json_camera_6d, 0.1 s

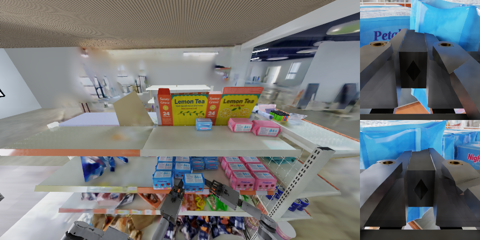R 174 427 700, -79 -23 56, 61 -32 72, 0. L 15 430 694, 40 -33 86, 92 14 -37, 0. Base. Camera 769, -1 -90 -44
{"right": {"position": [0.174, 0.427, 0.700], "rotation": [-0.014, -0.917, -0.398, 0.609, -0.324, 0.724], "gripper": 0.000}, "left": {"position": [0.015, 0.430, 0.694], "rotation": [0.000, -0.932, -0.361, 0.918, 0.143, -0.369], "gripper": 0.000}, "base": [0.000, 0.000, 0.000]}

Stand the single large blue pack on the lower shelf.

{"right": {"position": [0.174, 0.426, 0.704], "rotation": [-0.011, -0.915, -0.404, 0.610, -0.326, 0.722], "gripper": 0.000}, "left": {"position": [0.017, 0.429, 0.698], "rotation": [-0.001, -0.928, -0.374, 0.915, 0.149, -0.374], "gripper": 0.000}, "base": [0.000, 0.000, 0.000]}
